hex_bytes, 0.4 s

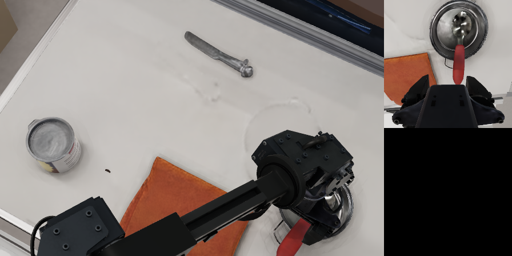R 116 663 147, -10 98 -16, 81 -1 -59, 56. Camera 757, 0 93 37, 100 0 0

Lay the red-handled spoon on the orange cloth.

7C28A49218297BF83B000
